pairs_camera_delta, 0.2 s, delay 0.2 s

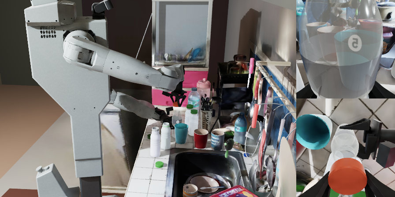R 181 34 2056, 1 93 36, -55 -29 78, 44. L 184 180 2103, 54 33 -77, -84 19 -51, 59. Camera 960, 0 -94 -34

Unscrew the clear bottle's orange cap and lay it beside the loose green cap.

R: position x=-1 y=+6 z=-2 rotation rx=-0.3 ry=+0.4 rz=+0.4 grip=-13 | L: grip=-8
